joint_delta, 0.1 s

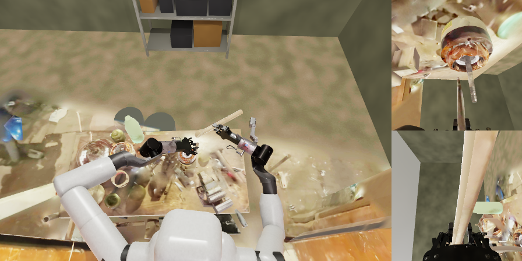R joints 25 22 -7 -86 137 48 -28, 557 -82 278, 53 85 2, 1 2 -100, 25. L joints -99 46 113 -98 100 -16 17, 494 14 192, 34 -73 -59, 93 37 7, 14. Camera 28 -16 1189, 49 3 -87, 4 -100 -1

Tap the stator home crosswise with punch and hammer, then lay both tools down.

R500500500500500500500475 L499500498501499502501486
